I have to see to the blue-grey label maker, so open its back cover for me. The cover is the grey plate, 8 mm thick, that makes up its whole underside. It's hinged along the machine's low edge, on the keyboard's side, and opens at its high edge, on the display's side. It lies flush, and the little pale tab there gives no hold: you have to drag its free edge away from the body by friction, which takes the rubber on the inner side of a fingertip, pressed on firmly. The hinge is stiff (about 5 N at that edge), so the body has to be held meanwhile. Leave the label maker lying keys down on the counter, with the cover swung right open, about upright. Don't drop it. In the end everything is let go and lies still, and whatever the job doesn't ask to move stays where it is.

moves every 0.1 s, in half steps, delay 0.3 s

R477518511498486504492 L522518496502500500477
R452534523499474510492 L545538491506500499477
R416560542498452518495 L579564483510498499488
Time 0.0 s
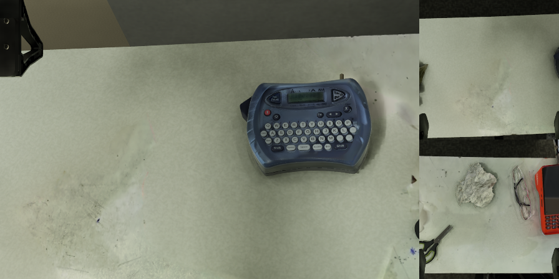C561 R587604315504587549600500492098 L428605332506589545599499488098

R390568557501438524500 L593568484518492498500
R377574566501428528500 L598568491524488497500
R371576573504426532500 L595568501528482497500
R369574573506424534500 L595570507530478495500
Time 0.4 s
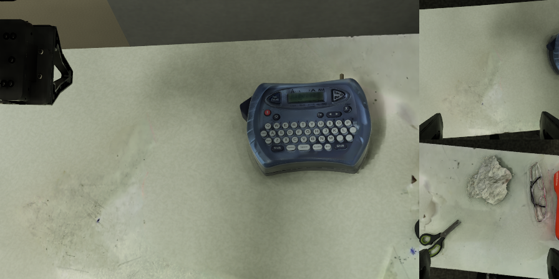C561 R580611318494589545600504505091 L438615328508590542599499483076

R367572571506424534500 L596570509529476493500
R365570569508422535500 L598566511531474490500
R364570565506422536500 L598564511531474490500
R366572561506422538500 L602568511531474488500
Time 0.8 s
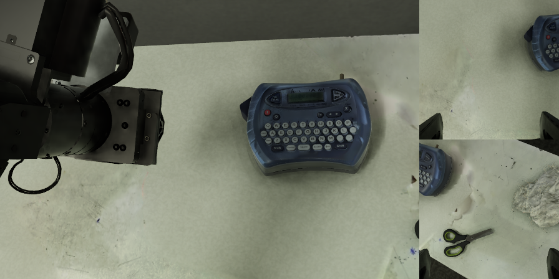C561 R562626327467588533590519539091 L456631322508588547598502479076

R366566559506422538500 L604574511529474489500
R366556563508424539500 L604574509529476487500
R366552559509424541500 L608570508529476487500
R378548546504430540500 L597560507528478485500
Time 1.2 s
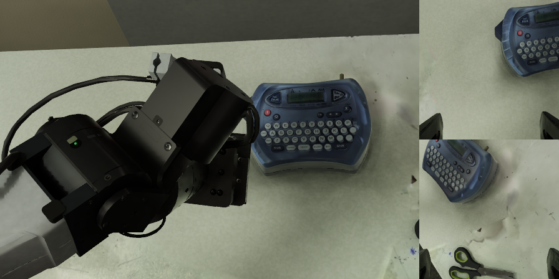C561 R542642336445583512566534567091 L474646319507584554598504481076

R393544530500436536500 L587552506526480485500
R417528511495448531500 L566534511523482485500
R436514499493460525500 L551524510521484488500
R460498484490474519500 L532504515517488490500
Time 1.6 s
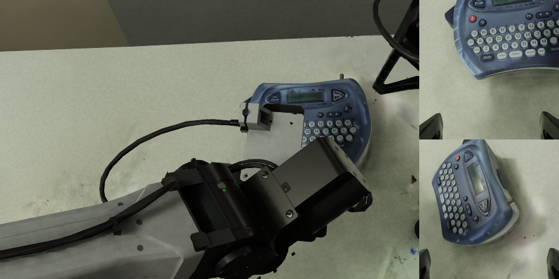C561 R523655349433574492532538587091 L491661316505579561599505485076

R479488476489486513500 L520490516513490490500
R489486473489492511500 L512480517511492493500
R492486479489496509500 L508482513509494495500
R490488483489498509500 L503484512508494497500
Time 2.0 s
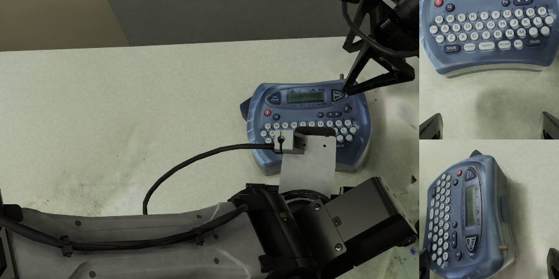C561 R514661353430568480511539592091 L498667315504575566599503489076

R490488485489498507500 L501488510508494499500
R493490489493500507500 L501490508506496499500
R495496492494500505500 L498496504
R497502494 L498500502
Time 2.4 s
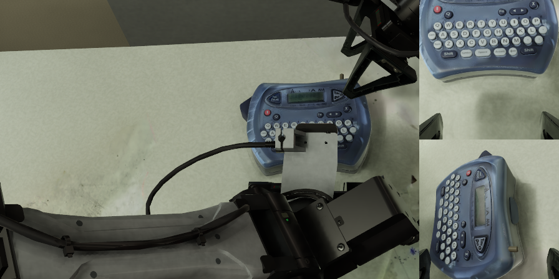C561 R514659351429567477508540591091 L499666316505574567600501491076

R497504494
R500506496
R500506498
R500506498
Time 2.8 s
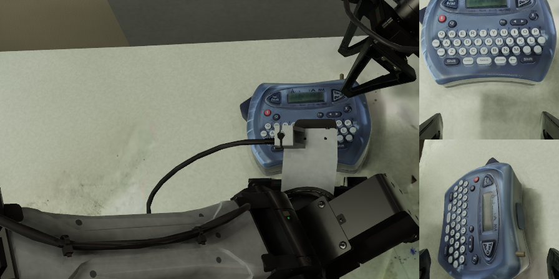C561 R513658350427564475507542590091 L499665317504572569600501493076

R500504500
R500504500
R500504500
R500504500
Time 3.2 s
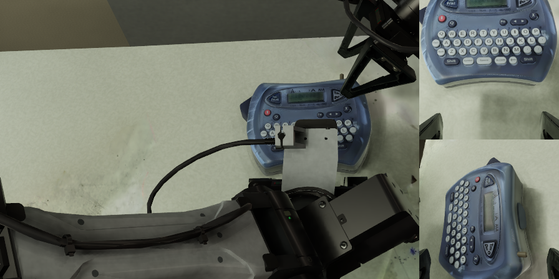C561 R513658350427564475507543590091 L499665317504572569600501493076

hold
hold
R500500504
hold
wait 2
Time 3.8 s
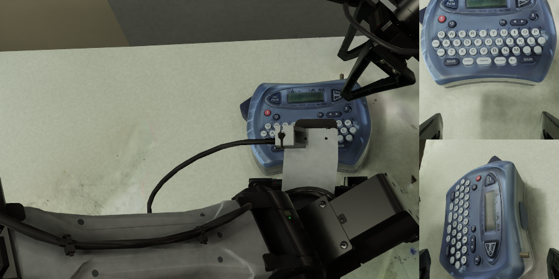C561 R513659350427564474507544590091 L499665317504572569600501493076

R488508499 L500516504
R475518497 L501528510
R459536491 L502548518
R446544488 L503562526498500500500
R461544490 L500556532
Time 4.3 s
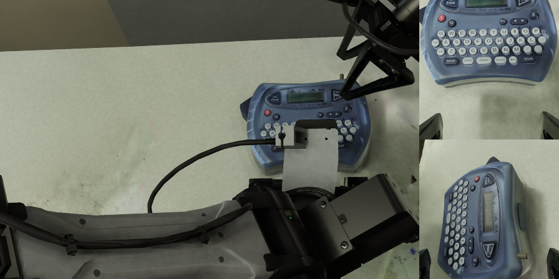C561 R512659350427564475507543590091 L499666317504572569600501493076

R475534497508502501500 L502542536
R494514497506502501500 L505518530500502496500
R497494490502502500500 L507508523501502494500
R500482484500506498500 L504502514504508496500
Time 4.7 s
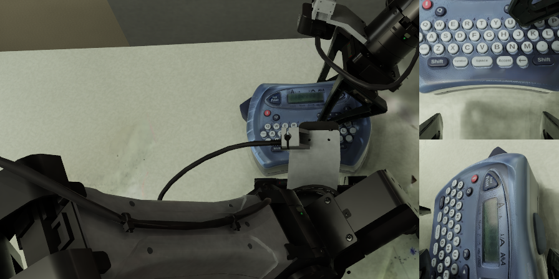C561 R505669345429564471506546588091 L499673322501572569600503495076

R502482478496512496500 L502498514507512493500
R503482473494526497500 L491496513511528491500
R503482472494540497500 L487490513513542489500
R499480472494554499500 L486476518519558486500
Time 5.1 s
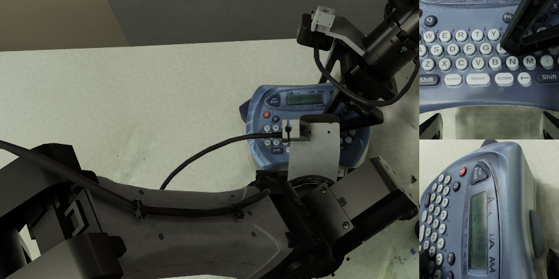C561 R505672345428564474507545589091 L500675324502572569600503493076

R496480480494564501500 L495464525524568481500
R490478487496572500500 L496456535530576479500
R485476490496576502500 L496454539534580478500
R481476490496578504500 L498454540536586478500
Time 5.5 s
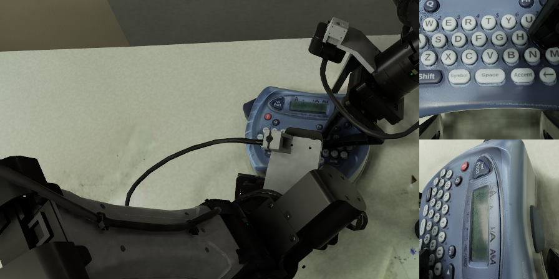C561 R506672341424564488524544586091 L494679323517573567596503473076

R477474491499580506500 L502454538534588476500
R475474489499578508500 L506458532531590474500
R475474489501576508500 L511464523527592473500
R475474489503570508500 L518466516525590471500
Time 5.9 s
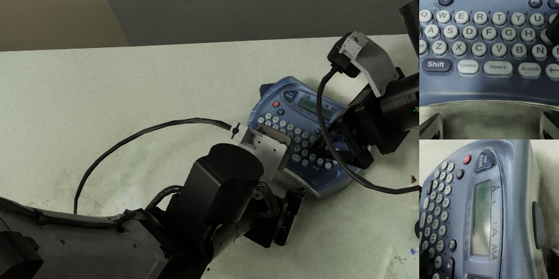C561 R508672338427566517556543571091 L488679327543568559581499441076

R475474493503566508500 L521470510521588473500
R479474496505558508500 L526472501515578476500
R482474498507550507500 L527472491511570477500
R488474501509540507500 L526474483510558479500
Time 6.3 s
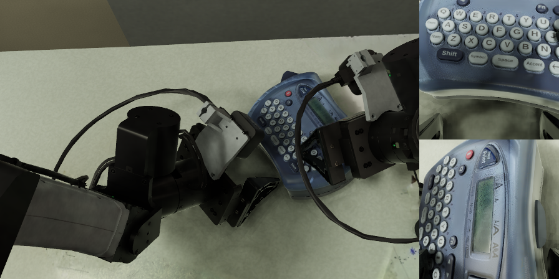C561 R507672335440568542579543544091 L483678333567560543556498417076

R493474507509532505500 L528476477508548479500
R508476513510524503500 L521476471506536481500
R522478520512520501500 L513478468502528484500
R526464519512514501500 L502472466502522478500
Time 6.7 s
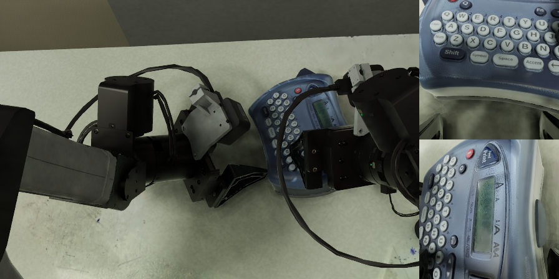C561 R505672333452568555587542524091 L482678337578556528535498406076

R530450521510512499500 L491466471503518473500
R537432508510510499500 L473454477508514465500
R542416501512510501500 L463448474510512461500
R540414494514508502500 L464446470509514459500
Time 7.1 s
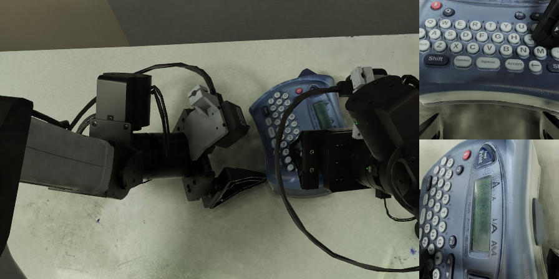C561 R506672333454569556588543520091 L483677336582553521526498404076

R539428486512506501500 L473442473514514460500
R535450486510506499500 L483444474514516466500
R529460491508504497500 L489452471513516470500
R522468502510504497500 L497462472511514477500
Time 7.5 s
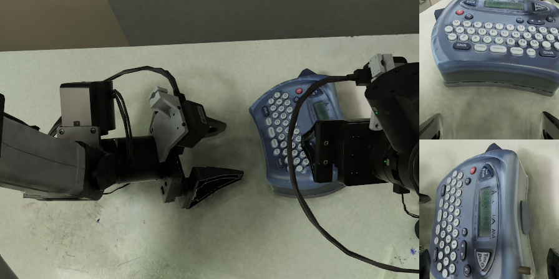C561 R510663331455567558588543518091 L475674336588542523527494404076

R517470510510504499500 L503468475510512481500
R514472515512504501500 L507474477506510485500
R512470515512504501500 L506478479507510487500
R510468517514504500500 L506478481507508489500
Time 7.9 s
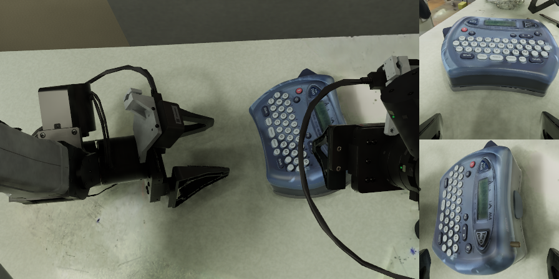C561 R513661327456569557589542518091 L472670335592533522525495403076

R508468517514504502500 L506478481507508489500
R506470515512504503500 L504480483507508489500
R506480513510504501500 L503482492507506493500
R503488512508504501500 L500488498506504495500
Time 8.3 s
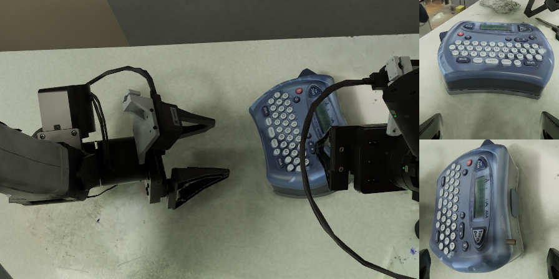C561 R514660327456569557589542518091 L473669334593531520523495403076

R501492508 L500494500
R500496504
R500496502
hold
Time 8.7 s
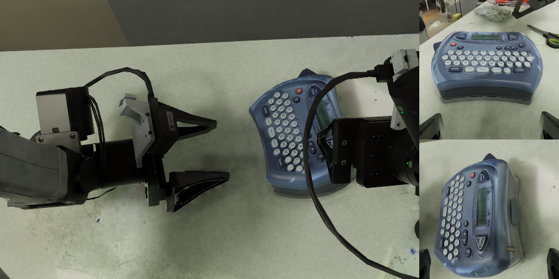C561 R514657328456566561589542518091 L473667332595526518520497402076

hold
hold
hold
hold
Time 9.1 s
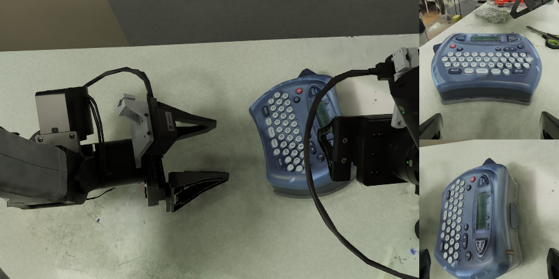C561 R514657329457565562589542518091 L473666332595526518520497402076

R493510507498500500488 L505510506498500502484
R486518516498502500488 L511516509498500502484
R475530529498504500493 L520528516498502502491
R466540540498506500500 L529540523
R459538545500506502500 L539536524498502502500
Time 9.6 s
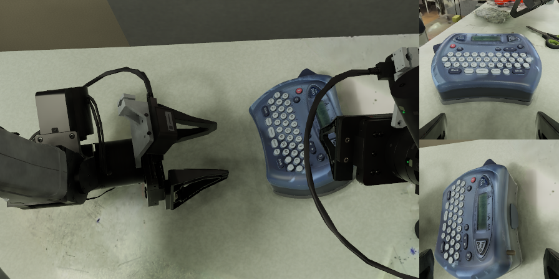C561 R514657329457565562589542518082 L473666332595526518520498402065

R453532546503506506500 L545524525
R457526533505504506500 L541510526
R464526522505502506500 L537506526502494502500
R467512514505500506500 L523506524500494502500
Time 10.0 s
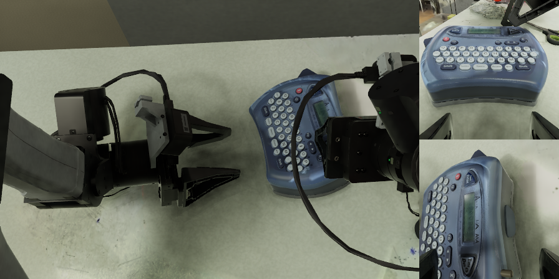C561 R512665333460568561590540515079 L478671333595526515516496401061

R467502508505498508500 L514506519500494502500
R447490494502488514500 L511506513500496502500
R425482480500476520500 L513506507500500502500
R435490481498478516500 L513508505
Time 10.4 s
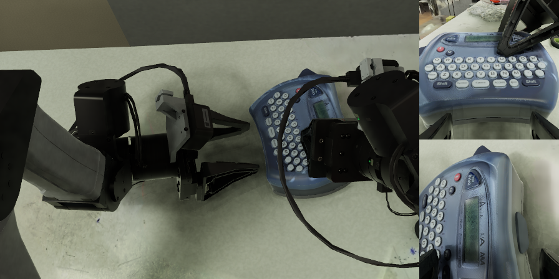C561 R508669336459567563590541515079 L483671335596525514515498401061

R446492486498482514500 L509510505
R448492488498482514500 L508510503
R448492486498482514500 L508510503
R448492486498482514500 L508510503
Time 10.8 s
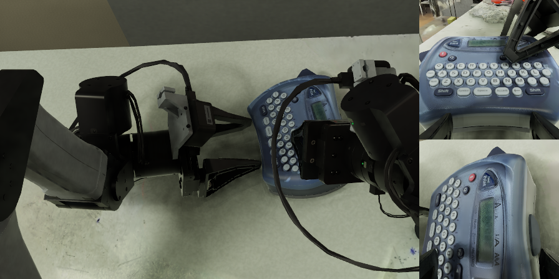C561 R505668335457565563589543517079 L483671336596525515516499401061

R448492486498482514500 L508510503
R448492486498482514500 L508510503
R448492486498482514500 L508510503
R432476489503482508500 L506508501
R417460493508484501500 L502508502
R412458490507484487500 L498508500
R410456486507482477500 L494508501
R407452482507480473500 L492504499
R407452476505480469500 L490502499502500500500
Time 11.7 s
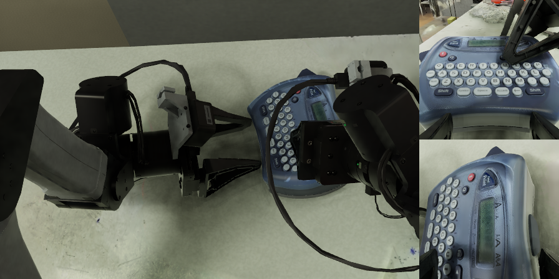C561 R505668335461567564591538516079 L483671336596525515516499401061

R405458474502480466500 L488502499
R404464470500482464500 L488500497
R404472472502484460500 L488500497502502502500
R410482472501488458500 L490498497
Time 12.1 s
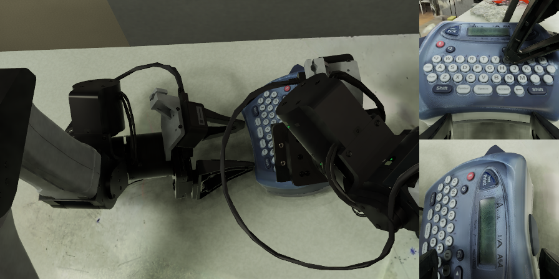C561 R501664335478573565598515516079 L481671336596525515517497401061

R416492473500490460500 L492496499504502502500
R425502474498492462500 L494492499
R435510473498494466500 L496490496
R443516476496496468500 L498488496506504497500
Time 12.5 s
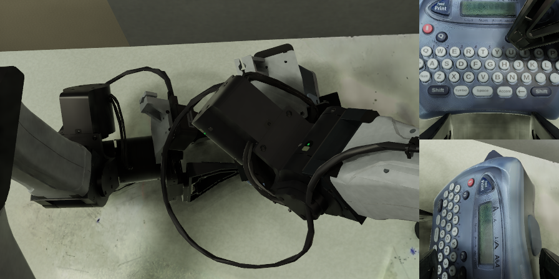C561 R493657335497572569598489516079 L477673336595526517519496402061

R461524476496496478500 L502484496506504497500
R479530478492498485500 L504484496506504497500
R494534481489498491500 L504482496506506495500
R492536481489496491500 L504484496504504496500
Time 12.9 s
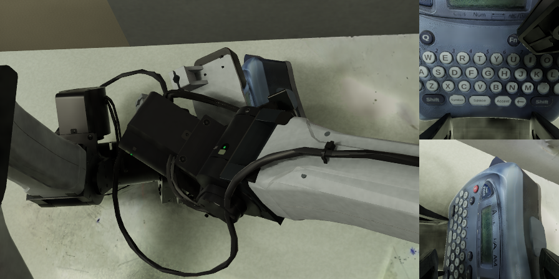C561 R484653334507569572594472517079 L476674336594528518520496402061

R490534481489496493500 L504486496504504496500
R488534481489496493500 L504488498
R488532483489496495500 L504490498
R488530485492496497500 L504492498
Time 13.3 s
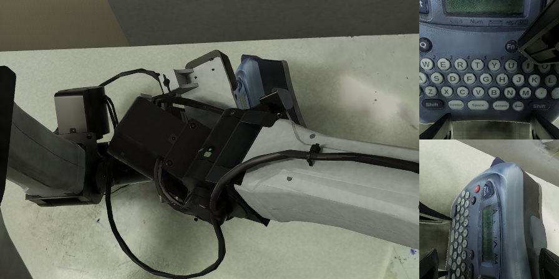C561 R484653334509568572594470517078 L476673336595527518519497402061

R486528485492496499500 L504492498
R486526485492496501500 L504496498
R489526487490496503500
R489528487490496503500 L500504500
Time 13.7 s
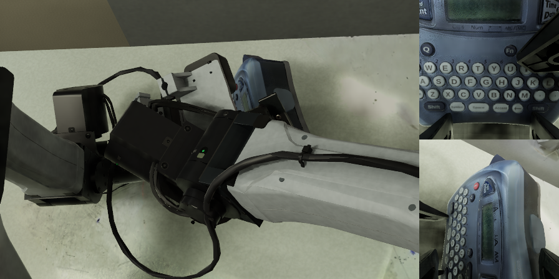C561 R484654334512568572593466516078 L476672336595526517518497402061

R489528489490496503500 L500506500
R489526489490496503500 L500506500
R489526489490496503500 L500506500
R489526489490496503500 L500506498
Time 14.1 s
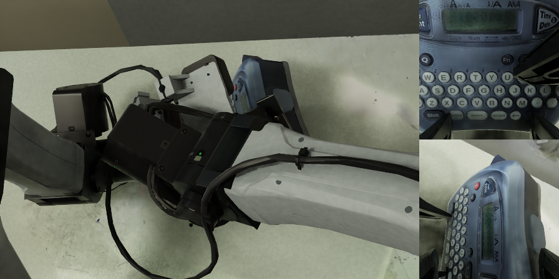C561 R484654334512568573592466516078 L476671335596525516517498402061

R489526489490496503500 L498506498
R489526489490496503500 L498508498
R489526489490496503500 L498506498
R489526489490496503500 L498506498
R489526489490496503500 L498506498
R489526489490496503500 L498506498
R489526489490496503500 L498506498
R489526489490498503500 L498506498
R489526489490496503500 L498506498
R485526488492498497500 L477508494496498502500
R481528488493498493500 L457510493
R473528489496498482500 L428488488480478498500
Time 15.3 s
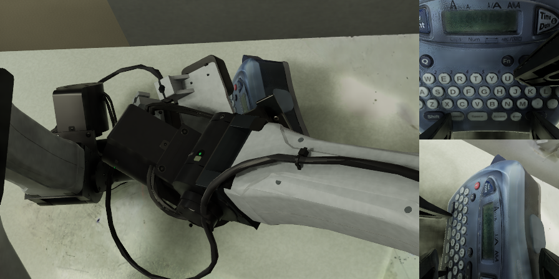C561 R484654333513568573592465516078 L476671336596525516517499402061

R471530489497500474500 L410460488467460492500
R475532489496500468500 L406440484458450485500
R485534488498502464500 L408436488455446479500
R501536490496504464500 L425448492455452477500
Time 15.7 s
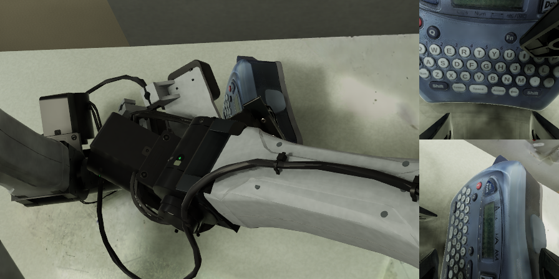C561 R481654333516566574590459517078 L469673334594528522525492403061

R511536493496506464500 L440458489455456475500
R521534494495508470500 L459466493463468478500
R528532495493508475500 L469472495472474481500
R532530496492508479500 L482482500480484486500
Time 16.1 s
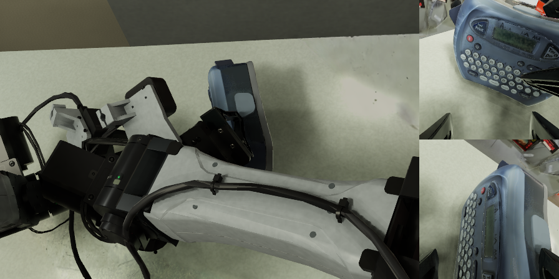C561 R472654332522560577584448517078 L454664332586527543549474417061

R532528496490506483500 L490488499487490491500
R532528496490506485500 L494490503493496495500
R532526496490506487500 L494490505
R530526497491506489500 L493490507
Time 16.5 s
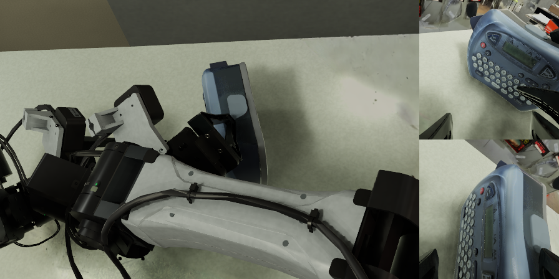C561 R471655332527557577580442515078 L450662331583527549556459428061

R528526497491504489500 L493488507
R522526496491504491500 L493488507
R518524496491502493500 L495488507
R518524496493502495500 L497490506
